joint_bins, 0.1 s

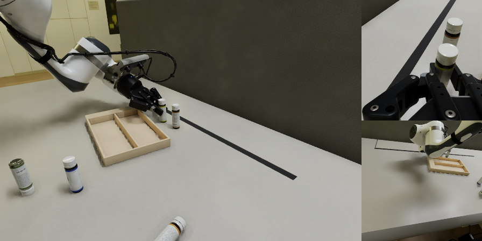R joints 9 74 19 -62 -88 103 -49, 763 45 42, 34 -83 -45, -93 -37 -1, 24. Camera 385 -513 334, 57 69 -44, 77 -64 -1

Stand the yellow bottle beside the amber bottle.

128 128 128 128 128 128 128 106
